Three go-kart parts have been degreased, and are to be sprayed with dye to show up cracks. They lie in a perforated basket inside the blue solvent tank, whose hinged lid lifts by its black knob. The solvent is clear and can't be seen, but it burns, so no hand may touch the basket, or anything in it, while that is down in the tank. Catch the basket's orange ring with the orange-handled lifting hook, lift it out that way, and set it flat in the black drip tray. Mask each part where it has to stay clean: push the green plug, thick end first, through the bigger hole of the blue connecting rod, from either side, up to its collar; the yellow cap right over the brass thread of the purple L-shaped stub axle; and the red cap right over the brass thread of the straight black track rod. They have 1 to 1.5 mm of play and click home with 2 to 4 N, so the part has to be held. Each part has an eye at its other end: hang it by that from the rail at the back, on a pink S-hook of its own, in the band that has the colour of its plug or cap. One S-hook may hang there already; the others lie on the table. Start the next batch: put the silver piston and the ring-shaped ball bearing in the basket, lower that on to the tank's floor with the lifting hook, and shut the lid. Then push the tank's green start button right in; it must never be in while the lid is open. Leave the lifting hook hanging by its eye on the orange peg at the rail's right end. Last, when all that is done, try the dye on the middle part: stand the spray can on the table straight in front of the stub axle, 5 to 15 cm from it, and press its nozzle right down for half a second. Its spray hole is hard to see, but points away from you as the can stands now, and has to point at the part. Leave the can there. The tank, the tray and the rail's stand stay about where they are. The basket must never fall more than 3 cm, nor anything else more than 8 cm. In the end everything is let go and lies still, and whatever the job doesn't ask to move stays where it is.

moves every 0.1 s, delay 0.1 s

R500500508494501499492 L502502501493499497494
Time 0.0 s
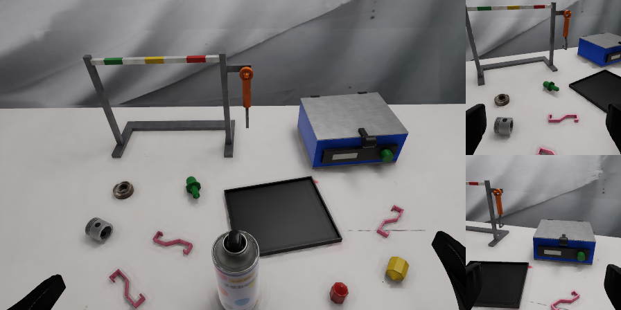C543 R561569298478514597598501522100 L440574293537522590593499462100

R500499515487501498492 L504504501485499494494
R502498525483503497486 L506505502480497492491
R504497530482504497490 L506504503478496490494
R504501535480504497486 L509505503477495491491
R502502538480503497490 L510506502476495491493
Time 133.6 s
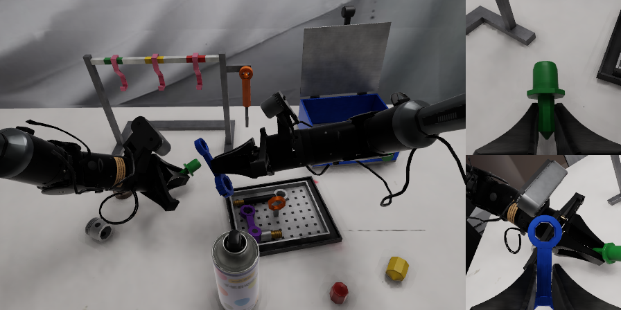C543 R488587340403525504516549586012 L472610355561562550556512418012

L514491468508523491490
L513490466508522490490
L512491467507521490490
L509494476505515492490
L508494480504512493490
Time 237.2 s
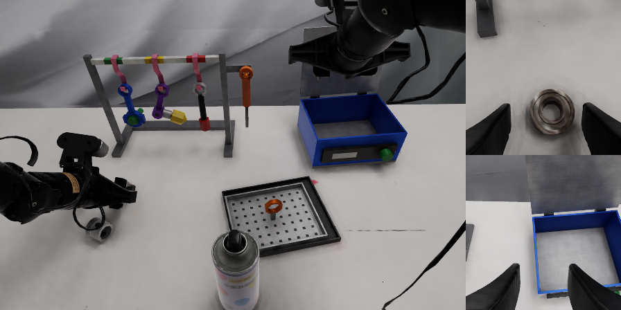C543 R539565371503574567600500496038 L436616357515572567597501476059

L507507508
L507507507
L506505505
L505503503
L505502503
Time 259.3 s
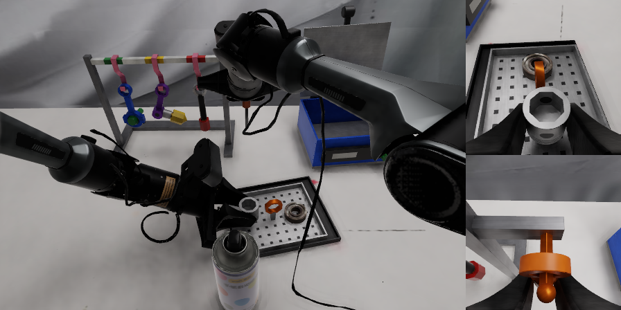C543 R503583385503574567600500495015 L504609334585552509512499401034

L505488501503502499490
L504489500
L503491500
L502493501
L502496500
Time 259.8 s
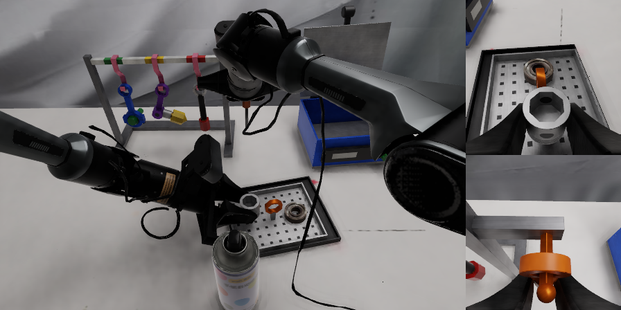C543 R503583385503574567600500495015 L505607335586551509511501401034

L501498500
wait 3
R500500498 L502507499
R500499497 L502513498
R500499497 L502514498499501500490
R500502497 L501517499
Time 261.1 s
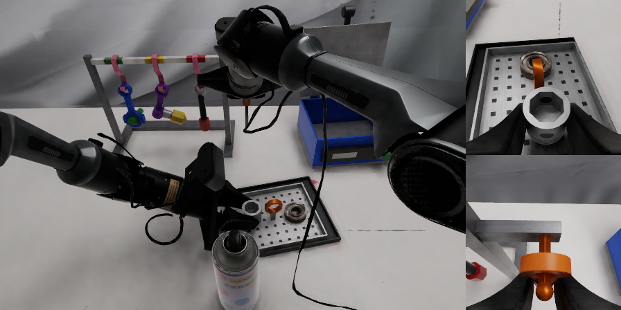C543 R503582385503573568600500495015 L505611334586551508509500400034

R499503498 L500513500
L500512500
L501508500
L501506500
L500504500500499500515
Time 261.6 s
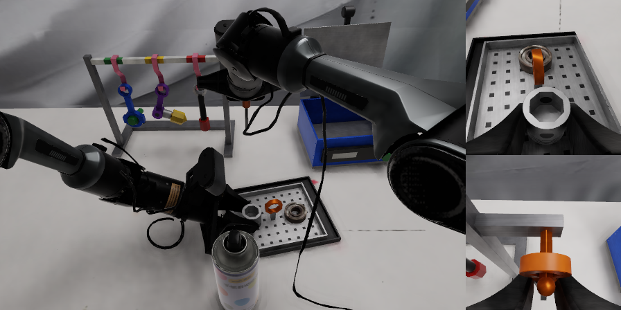C543 R503583385503574567600500495015 L505614334586551508509500400034

L500505500500499500515
L500505500500499500510
L499505499
L499505498
L499504498
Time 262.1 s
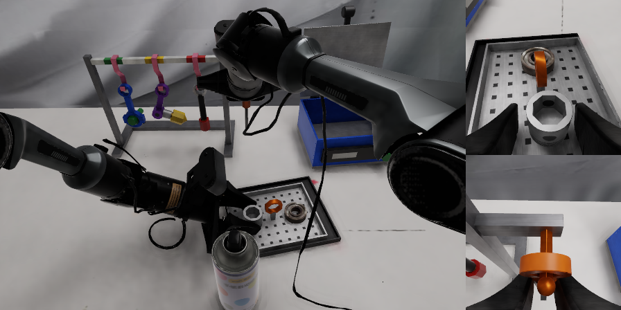C543 R503583385503574567600500495015 L506614335586550509510501401047

L499503498
L499502499
L499502499
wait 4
R501500499 L492496501
R500500497 L486493500
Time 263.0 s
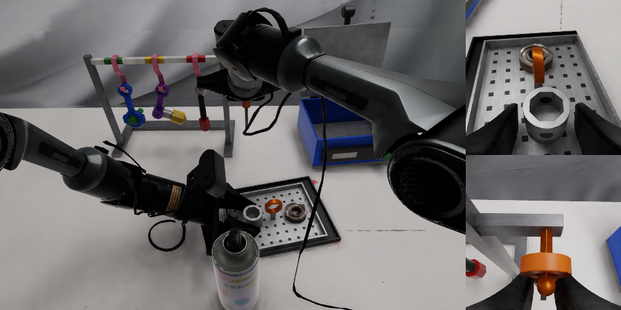C543 R503583385503574567600500495015 L505615334586551509510500401047

R500500497 L483491500
R499499498 L485489501
R498499498 L488489501
R499499498 L490489500
R499500498 L490489500
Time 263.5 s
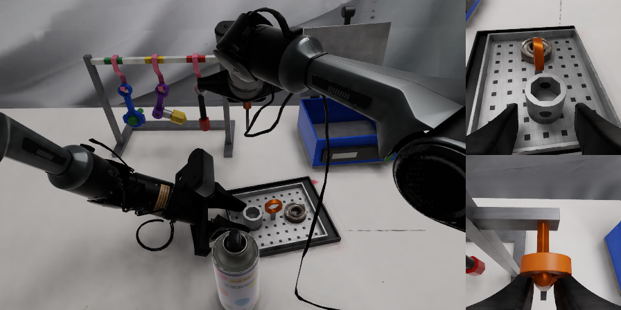C543 R503583383504574567600499495015 L500613334585551509510500401047

R499500498 L490489500
L491489500
R499500498 L491490500
L492491500
L495492500
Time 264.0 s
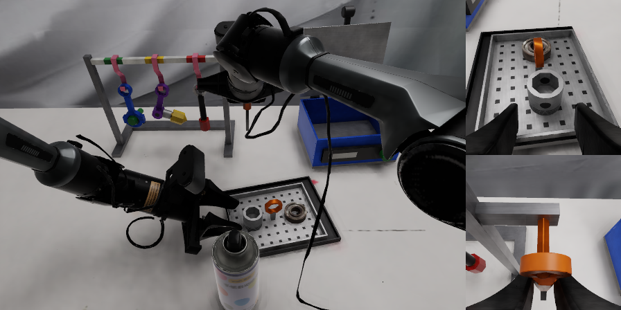C543 R503583383504574567600499495015 L497611334585551509510501400047

L497494500
L498494500
L498494500
L498494500
L498495500
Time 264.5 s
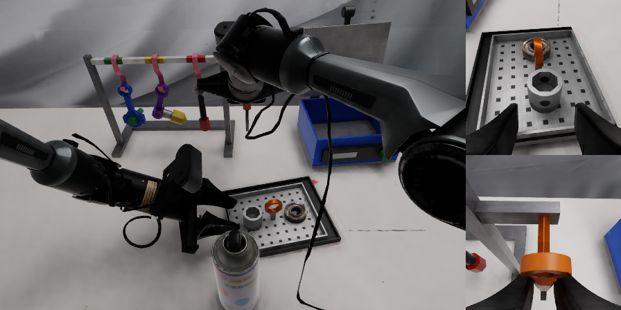C543 R503583383504574567600500495015 L497611334586551509510501400047

L499497500
hold
hold
hold
R499501494 L494496500503493503500
R499501488 L487492499506486504500
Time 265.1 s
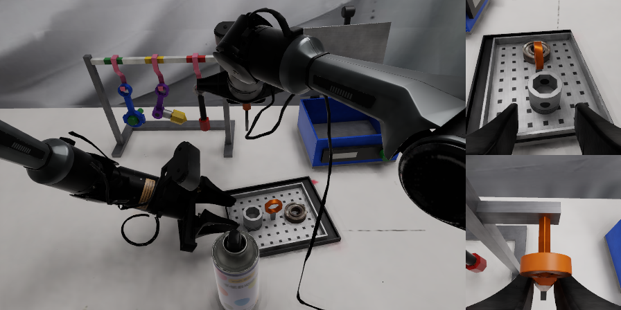C543 R503583382503574567600500495015 L496609333586551509511500401047

R498501483 L481489501510481507500
R498501481 L478489505512479510500
R501498479500499500490 L477489504512480512506
R503496476499498500490 L477489503512481513506
R507494470500496500490 L478490501511483513505
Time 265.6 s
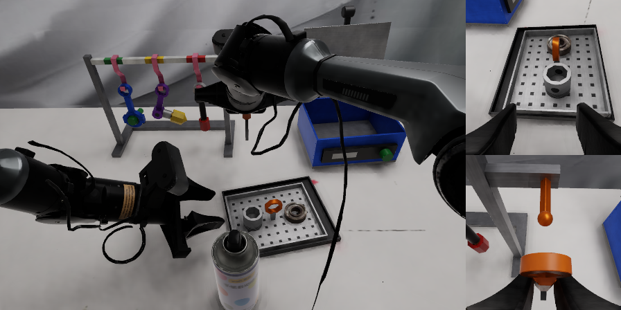C543 R503583375503574567600499496015 L488603333575556536534515407051

R510493464500495500490 L479491500509485513500
R509494467500495501490 L483494500507488512500
R509496466500495501490 L484495499504489511506
R510500464500495500490 L484495497503489511506
R510502464500495500490 L484495496502489511500
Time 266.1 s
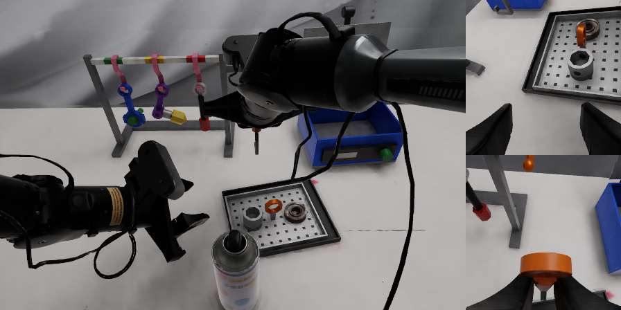C543 R507580360498574567600500503015 L481599333558560555546531417058

R510504463500494500490 L483495494501490510506
R510504462500494500490 L483495493499490510506
R510504464500494500490 L484496492497491509500
R510505463500495500490 L485496491495491507506
R511506462500495500490 L485495490493491506506
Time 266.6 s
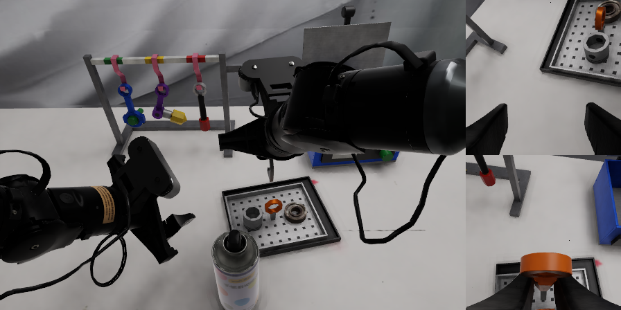C543 R512581342492574566599499512015 L474595330541566563554538425067

R510506465500495500490 L486496490493492505500
R508512472499496500490 L485494488491491503506
R506519478499497500490 L485491487489490501506
R504526488 L487490483486491498506
R503528495 L491491481485494496500
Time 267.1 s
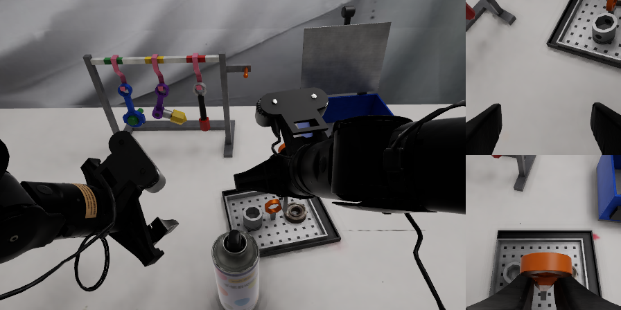C543 R515585331488575566598500518015 L467592326531573560563532429075

R502521500 L496495484488496496500
R501517504 L498496485489497495500
R501514506 L498496485490498495500
R502513507 L499495486491499495500
R503511506 L501496489493500497500
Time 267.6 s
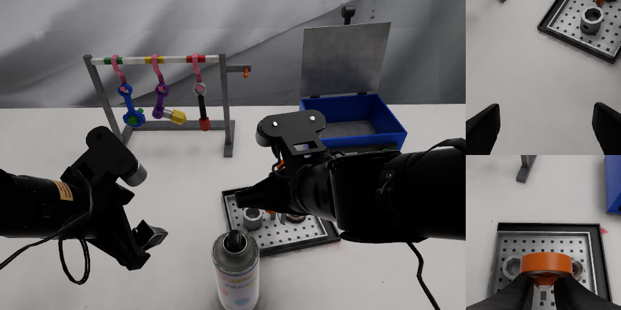C543 R515591331486574566598501520015 L464590319533580550570515430077

R504509506 L502497491494500497507
R503507507 L501497491494500496507
R503506508 L501496491494500495500
R502505508 L501496490493500495500
R501504509 L502497489493500495500
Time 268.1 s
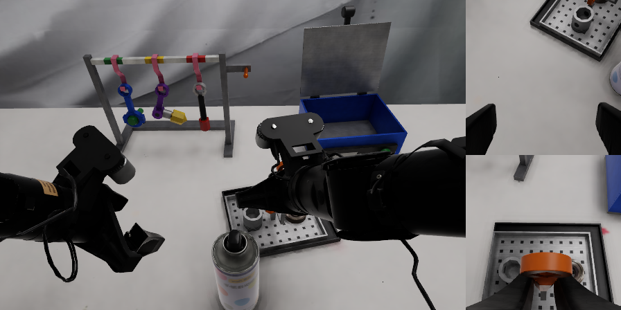C543 R515593332486574566598501519015 L464589316536581546572508431083

R501503508 L502499490494501497500
R502503506 L503499493496502498500
R502503505 L503500495497502499500
R502503504 L503500497
R502503504 L502500497
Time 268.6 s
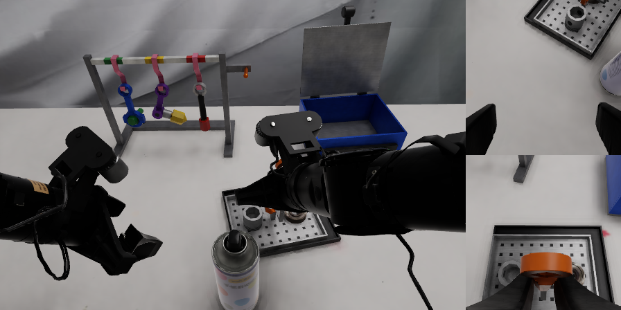C543 R515593333486574566598501519015 L464589314538582543573502431083

R502503504 L502499497
R502503503 L502499498
R502502502 L502499500
R502501501 L502498501
hold
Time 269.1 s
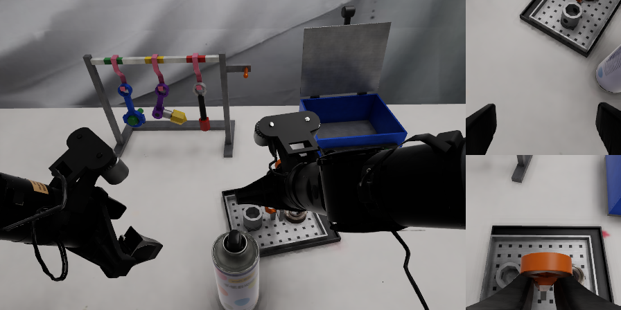C543 R515594334487574565598500519015 L464589313539582541572501430083

hold
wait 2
R498499499
R495498498
R496499498
R498500498
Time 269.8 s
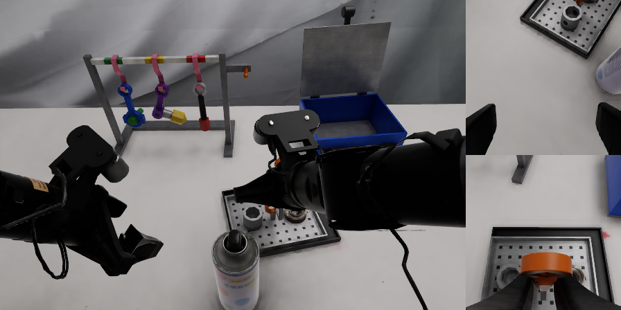C543 R514593335487574566598501518015 L464588314539582541572501430083

hold
hold
hold
hold
hold
hold
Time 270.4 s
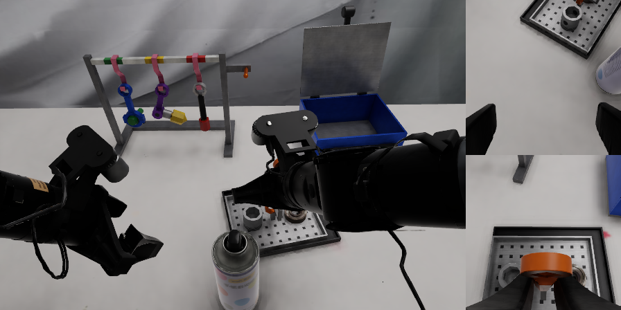C543 R514594334488575565598500518015 L464588314539582541572501430083

hold
R500500504
R500500508
R500499507
R500499508
R499499508
R499499508
R499499508
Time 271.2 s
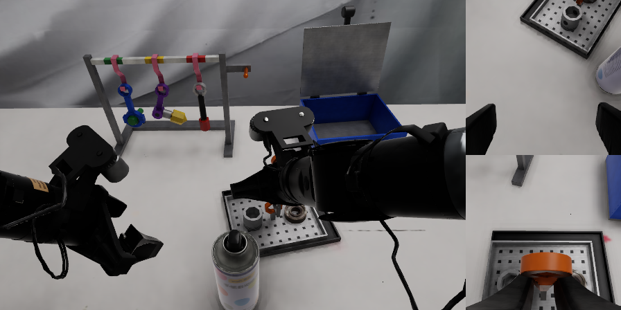C543 R513594337488575565598500518016 L464588314539582541572501430083

R499499509
R499499508
R499499506
R499499503
R499499502
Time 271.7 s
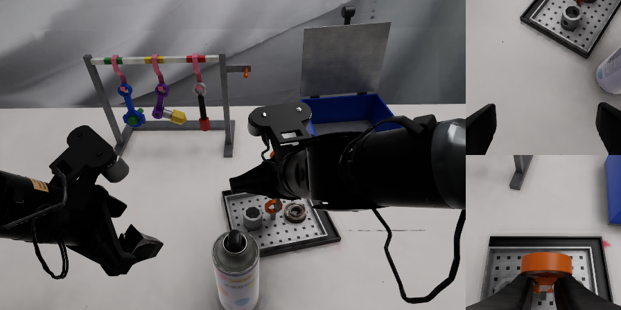C543 R513594339489575565598499518016 L464588314539582541572501430083

R499499502
R499499502
hold
hold
hold
hold
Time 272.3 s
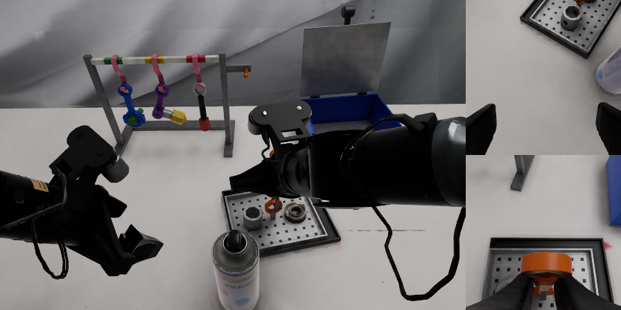C543 R513593339488575565598500518016 L464588314539582541572501430083

hold
R499497499
R498493499
R498490499
R499488499
R501487499
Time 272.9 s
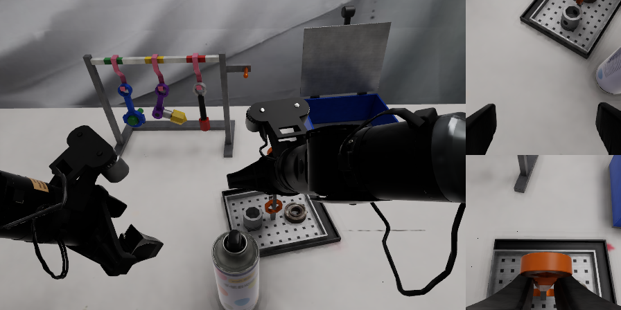C543 R512592340487575565598501519016 L464588314539582541572501430083

R501485498
R501488498
R500489499
R499488500
R499488500503500501490
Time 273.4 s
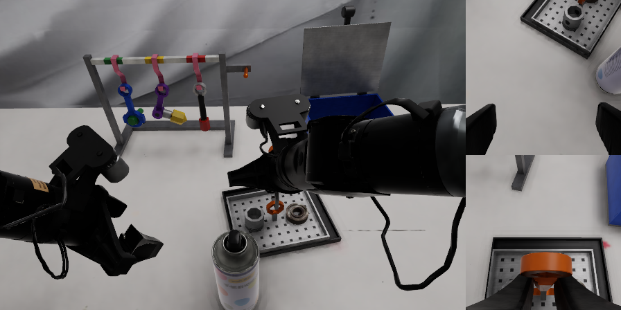C543 R513592339489576564598500518016 L464588314539582541572501430083

R499489500503500501490
R499489500503500501490
R499490500
R499492501
R500495501
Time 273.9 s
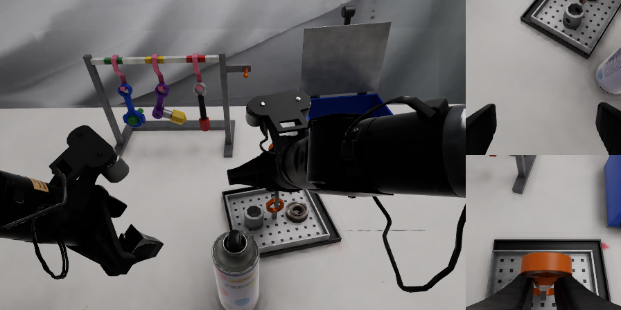C543 R513590339489575565598500518016 L464588314539582541572501430083

R500498501
hold
hold
hold
hold
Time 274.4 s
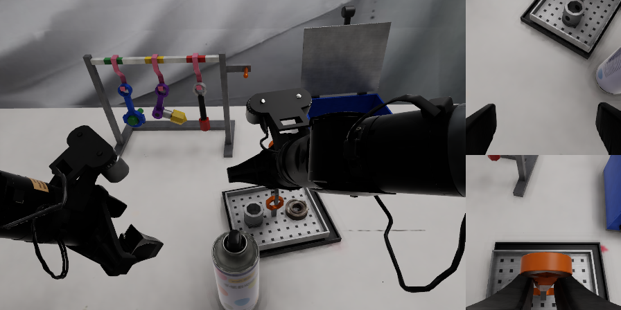C543 R513589339488575566598499518016 L464588314539582541572501430083

R500489500
R500478500
R500467500
R499462500
R498461499
R498462499
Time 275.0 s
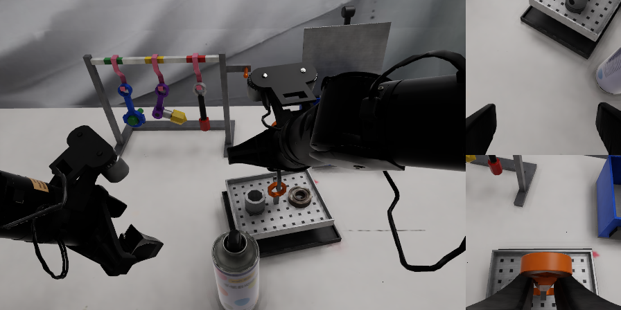C543 R513577339489574566598499517016 L464588314539582541572501430083

R500463500
R501463501
R509469511500500501490
R517476520500501501490
R524486529500502501490
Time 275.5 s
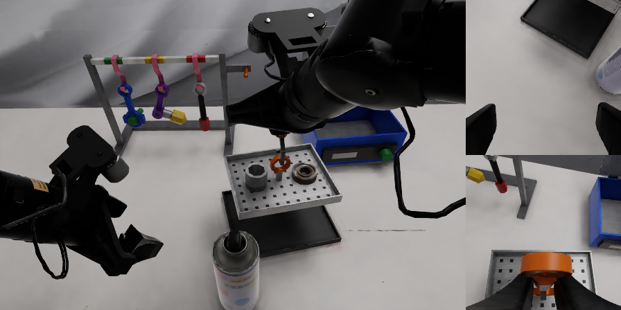C543 R516564342489575566599499517016 L464588314539582541572501430083

R527494533500502501490
R518499526
R516501527501500501490
R516500531501500502490
R510498527502499503490
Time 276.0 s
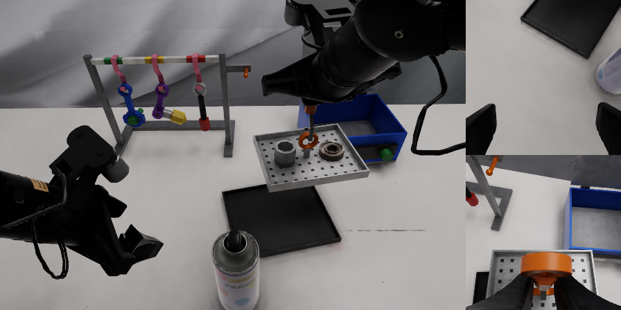C543 R527563352493576565599498513016 L464588314539582541572501430083

R514497529503500502490
R517497532503500502490
R512497528502500503490
R515496530502500503490
R517496533503500503490
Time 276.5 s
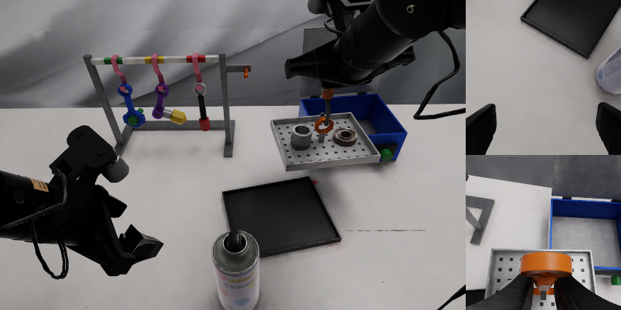C543 R535564361495576565599498511016 L464588314539582541572501430083

R513496528503500502490
R516496530503500502490
R519495534503500502490
R514495528503500503490
R517496529503501503490
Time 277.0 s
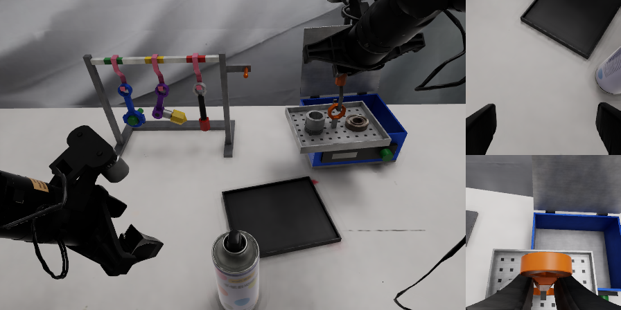C543 R543564371496576565600498509016 L464588314539582541572501430083

R519496531503501502490
R515496527503500502490
R516496526503501502490
R514495525503501502490
R513495523502501502490
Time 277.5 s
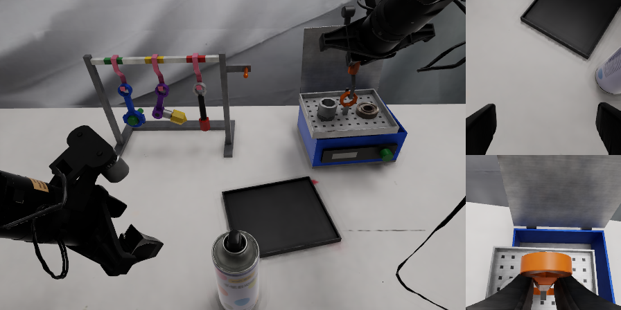C543 R551564381497576565600498507016 L464588314539582541572501430083

R511496521502500503490
R506495515503500503490
R505495513503500502490
R504495513503500502490
R504494514503500502490
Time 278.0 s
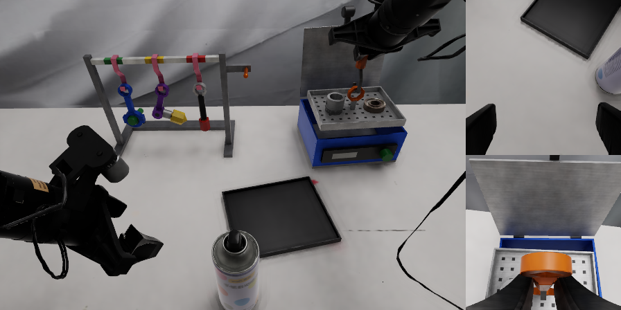C543 R556565386498576565600497505016 L464588314539582541572501430083

R505494513503500503490
R504494512503500503490
R504494512503500503490
R503494512504500502490
R501494510504500502490
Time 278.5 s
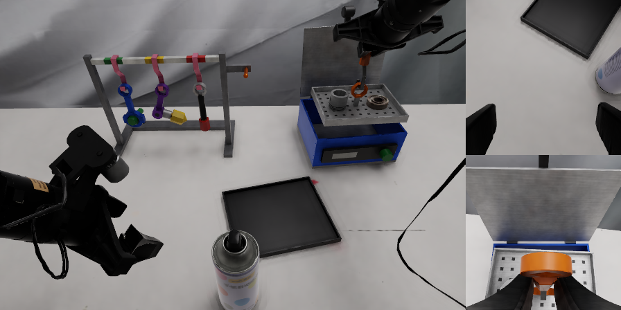C543 R558565389499576565600498505016 L464588314539582541572501430083

R499494508503499502490
R498493507504499502490
R499493507504499502490
R499494506504500503490
R499493506504500503490
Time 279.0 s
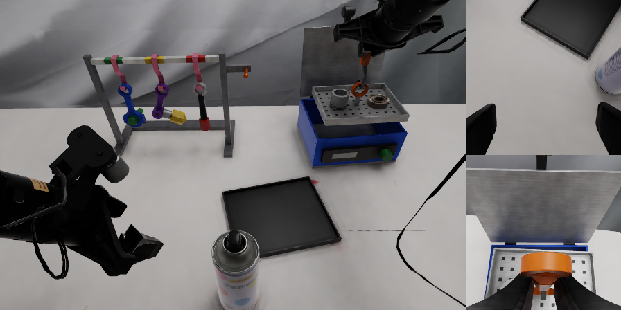C543 R559565390499576565600498505016 L464588314539582541572501430083

R498494506503500502490
R498495504
R499497503
R499498502
hold
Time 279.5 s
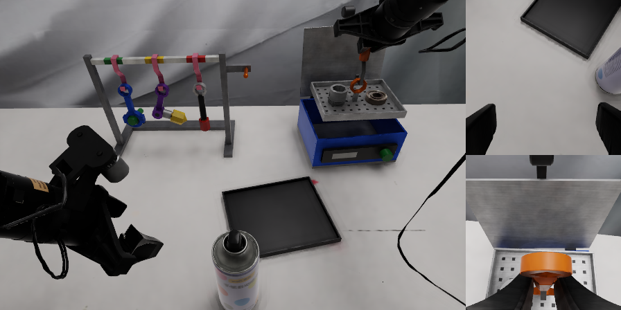C543 R558563391497575567600499505016 L464588314539582541572501430083

hold
hold
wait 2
R500505499500499500490
R500508499
R500510498500498500490
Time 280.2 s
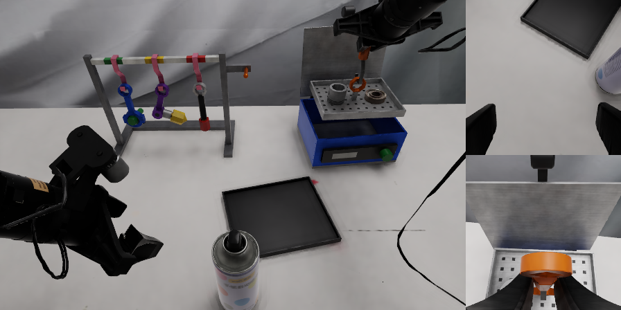C543 R558564391497574567600499505016 L464588314539582541572501430083

R500510497
R500509497500497500490
R500507497
R501503497
R501499498
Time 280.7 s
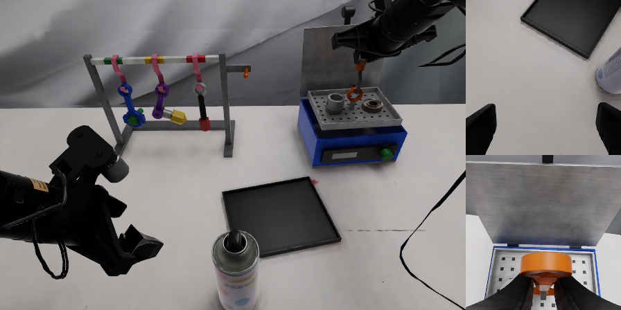C543 R558569391495575566600499509016 L464588314539582541572501430083

R501496498
R500496498
R500496498
R500496498
R500497498
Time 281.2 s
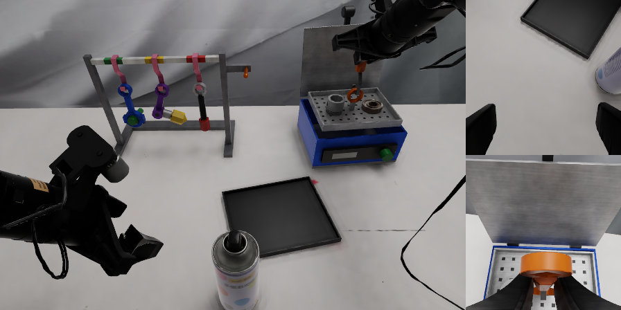C543 R558569391495575566600499509016 L464588314539582541572501430083

R500498499
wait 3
R501504501
R502508502
R502512501
R501514500
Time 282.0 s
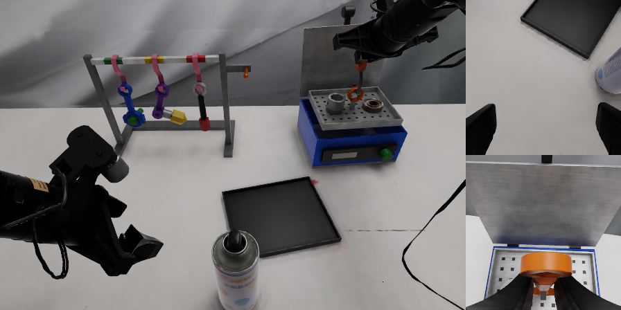C543 R558569391494574567600500509016 L464588314539582541572501430083

R500516500
R500516500
R500520501
R500525501
R500529502
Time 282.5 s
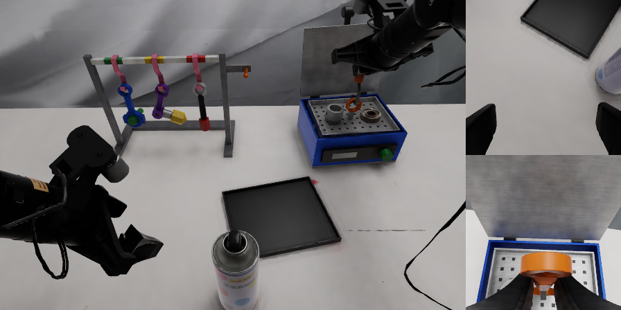C543 R558576390494574567600500509016 L464588314539582541572501430083

R500531502
R501524502
R501522502
R501521502
R500516502
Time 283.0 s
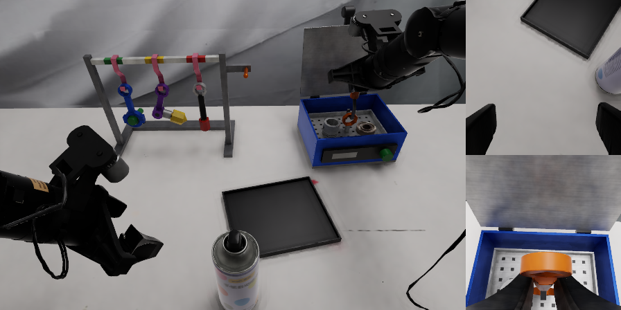C543 R558584390494574567600500509016 L464588314539582541572501430083

R500517501
R500516500
R500513501
R500513501
R501514501499500500490
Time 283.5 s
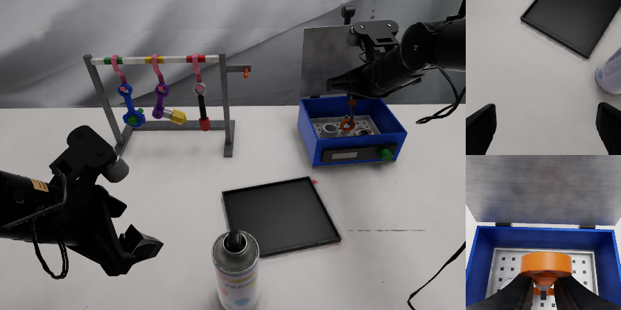C543 R558588390494574567600500509016 L464588314539582541572501430083

R501513500
R500514500
R500515500
R500514501
R500513500
